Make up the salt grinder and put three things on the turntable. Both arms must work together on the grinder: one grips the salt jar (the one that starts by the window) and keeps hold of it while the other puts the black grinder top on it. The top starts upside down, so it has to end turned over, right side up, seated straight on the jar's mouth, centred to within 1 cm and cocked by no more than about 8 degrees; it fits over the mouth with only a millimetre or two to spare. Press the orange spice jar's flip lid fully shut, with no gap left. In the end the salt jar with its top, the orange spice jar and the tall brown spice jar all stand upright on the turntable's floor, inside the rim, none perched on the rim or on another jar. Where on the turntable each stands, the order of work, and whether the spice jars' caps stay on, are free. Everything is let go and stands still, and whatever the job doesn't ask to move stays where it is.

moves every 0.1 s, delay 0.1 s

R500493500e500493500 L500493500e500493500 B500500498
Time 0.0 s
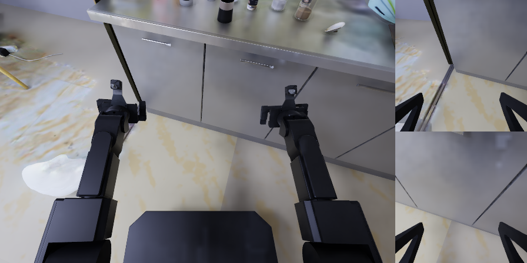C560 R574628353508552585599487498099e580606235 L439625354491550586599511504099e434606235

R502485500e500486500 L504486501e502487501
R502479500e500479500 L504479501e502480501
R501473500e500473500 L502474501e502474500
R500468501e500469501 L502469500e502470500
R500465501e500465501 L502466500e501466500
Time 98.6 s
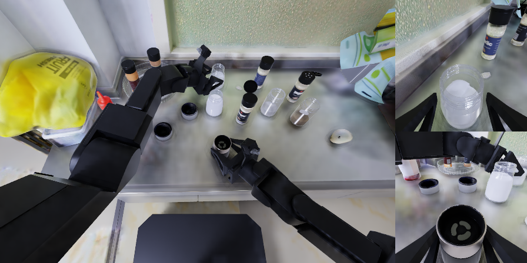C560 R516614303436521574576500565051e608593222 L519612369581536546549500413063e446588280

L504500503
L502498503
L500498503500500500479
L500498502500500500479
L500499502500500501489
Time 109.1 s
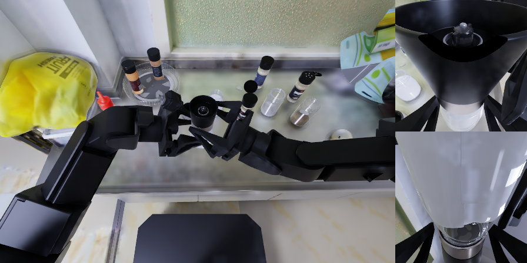C560 R500575301411478541458500409071e615554281 L504590299592536516517500401055e414598238

hold
R510500495
R520500490
R538503485e526476486
R549504480e533468480
R554496480 L497500505500495500490
R556485483 L495500509500490500490
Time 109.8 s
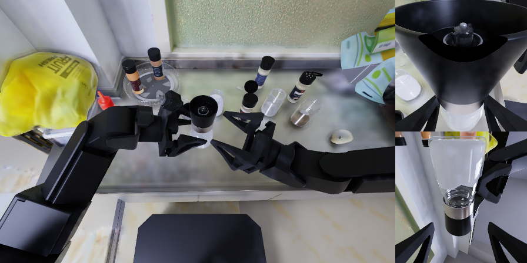C560 R516576293411478540459500409071e624546274 L504590300592536517518501402055e415599236

R554483484 L490501516499482500490
R550484486 L490502517498478498490
R537487490 L492500517499476497490
R529489494 L490500519500475498490
R514493497 L490498520500475497490
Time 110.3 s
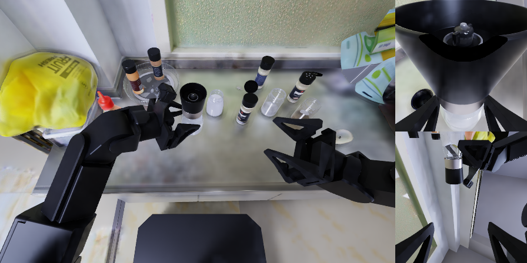C560 R536570287411478540459500409071e638532259 L497591312577538552555503416055e423603228

R508495500 L489499520499474496490
R502496500 L489500521499475496490
R502496500 L489501521499475497490
R502496500 L486502526499476498490e543507495
R502496500 L485503529499478497490
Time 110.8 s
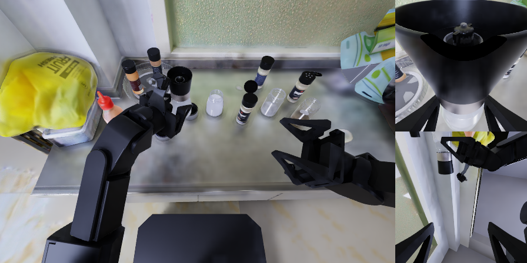C560 R537570286411479540459500409071e639530256 L489590326546536581586503450055e441609223

R503497501 L481509537498479497490
R502498500 L478512544498480498490
R502498501 L476508551499481499490e509497537
R500499500 L477508552499483498490e503495542
L479513549499485501490
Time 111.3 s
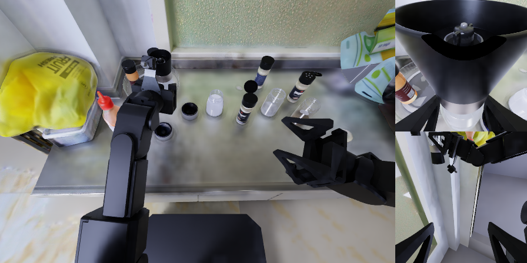C560 R537569287411478541458500409071e639529256 L476593346514535593599500485055e452609231

L480517546498486500490
L487527534497491499490e498494526
L494532524498495499490e492495518
L500534512497500501490
L497532506496500502490
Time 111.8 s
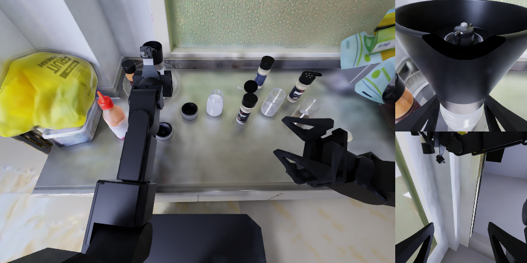C560 R537569287411478541458500409071e639529256 L470604361501535594600499500055e452607243

L496521504
L498516502e487498503
L497510501e487498503
L497506501
L498502502
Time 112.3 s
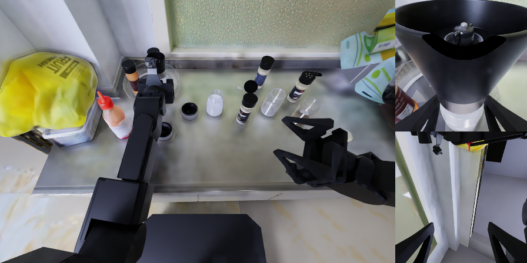C560 R537569287411478541458500409071e639529256 L469609361500536593600500500055e449607243

L498501502
L498501502
L498501502
L498500502
L498500501
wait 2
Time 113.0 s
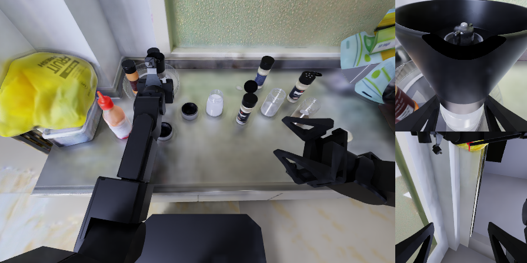C560 R537569287411478541458500409071e639529256 L469610362500536593600500500055e449607244

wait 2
L500500500500500500520
L499500500500500500520
L500500500500500500516
L500502498
L500502498
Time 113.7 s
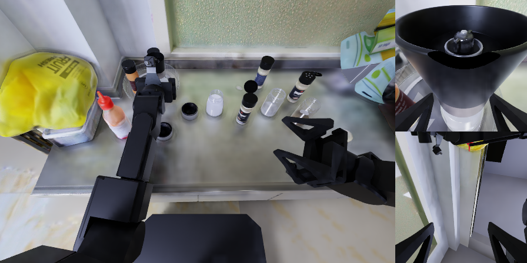C560 R537569287411478541458500409071e639529256 L469609362500536593600501500073e449607243

L500502498
L501502498
L501496489
L500490481
L501479471
L502479463
L504472460e491503473
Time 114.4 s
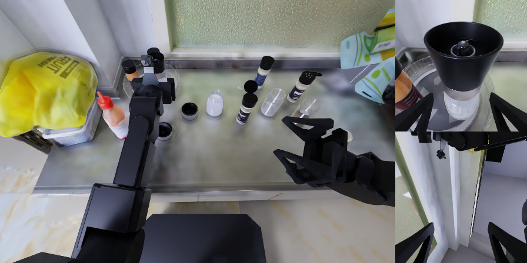C560 R537569287411478541458500409071e639529256 L469603354500537593600500500073e448608239

L506468460e491502476
L507471467
L506479474
L504489485
L503496492
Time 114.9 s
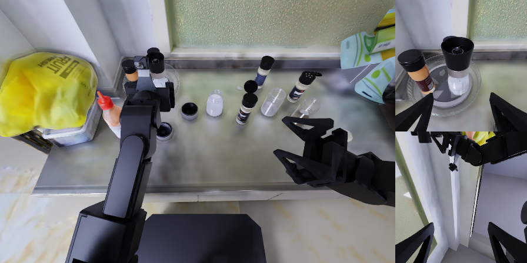C560 R537569287411478541458500409071e639529256 L471593341500535594600500500073e446609231

L502500496
L502501496
L502501496
L502502497
L502501497
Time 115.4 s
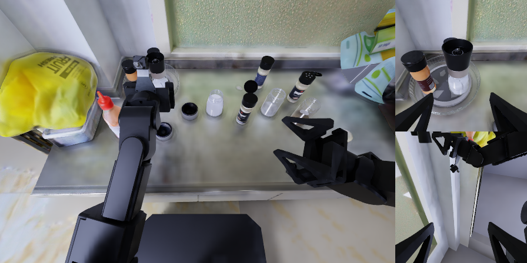C560 R537569287411478541458500409071e639529256 L471593340500535594600500500073e446609230

L501500498
L501500499
hold
hold
hold
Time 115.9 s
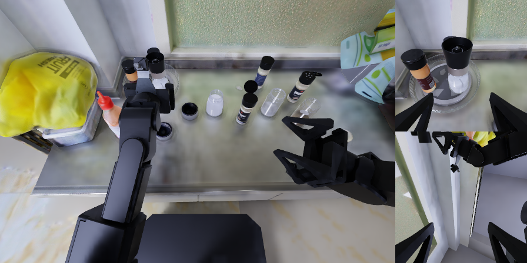C560 R537569287411478541458500409071e639529256 L471593340500535593600501500073e446609229

hold
hold
hold
hold
hold
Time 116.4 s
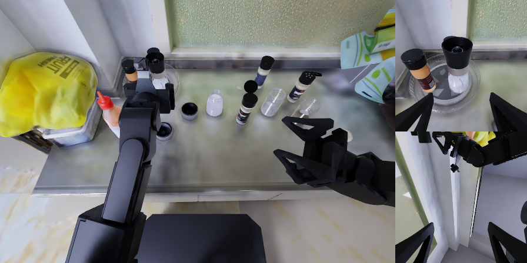C560 R537569287411478541458500409071e639529256 L471593340500536593600501500073e446609229

hold
hold
hold
hold
hold
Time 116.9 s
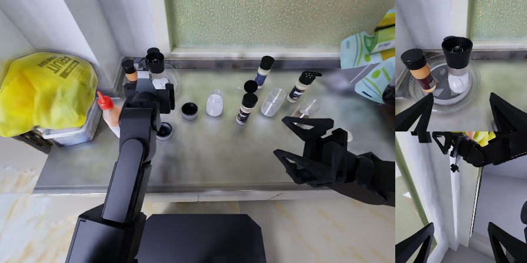C560 R537569287411478541458500409071e639529256 L471593340500536593600501500073e446609229

done
